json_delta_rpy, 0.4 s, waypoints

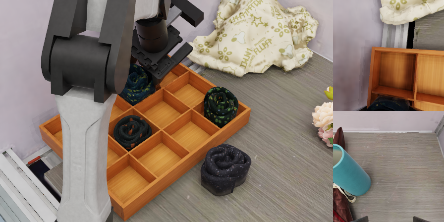R 329 -302 216, 72 0 -70, 0 -100 0, 74. L 345 564 67, 34 26 -90, 9 -97 -24, 70. Camera -121 2 701, 48 51 -72, 73 -68 1

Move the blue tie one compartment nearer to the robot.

{"right": {"position": {"x": -0.1, "y": -0.1, "z": -0.2}, "rotation": {"roll": 0.0, "pitch": 0.1, "yaw": 0.0}}, "left": {"grip": 1.00}}
